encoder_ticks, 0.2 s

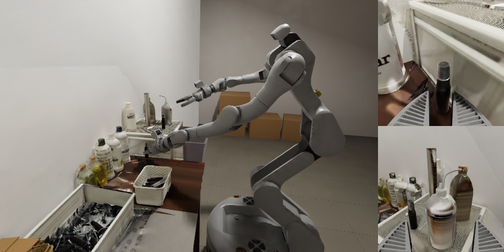R joints -92 -67 28 -108 61 -9 22, 565 -352 294, 83 45 -34, 47 -88 -1, 99. L joints 14 4 40 -39 -18 10 -15, 728 -61 46, 67 -52 -53, -62 -79 0, 34. Camera 283 1220 708, 13 -93 -34, -99 -14 0
1004,1290,2364,824,2743,1949,2299,99,2209,2089,2503,1599,1839,2162,1883,34

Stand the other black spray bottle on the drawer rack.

1004,1290,2364,824,2743,1949,2299,100,2196,2078,2504,1626,1840,2152,1880,12
